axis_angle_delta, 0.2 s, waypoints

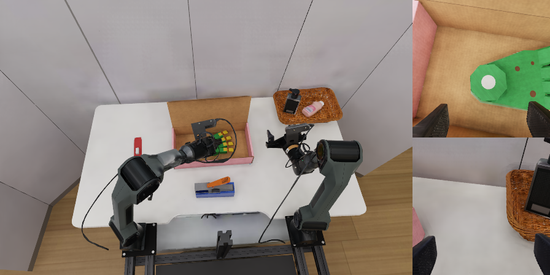R 386 -290 115, 91 13 -39, 16 -99 5, 87. L 328 52 122, 47 11 -88, 22 -98 -1, 70. Camera -147 23 1051, 48 0 -88, -4 -100 -2

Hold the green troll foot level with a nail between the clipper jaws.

right position: 3.0 -2.0 1.4; rotation: 0.08 -0.50 -0.86 9.6; gripper: 8.8
left position: 0.1 0.2 0.1; rotation: 0.86 -0.50 0.07 0.8; gripper: 7.0
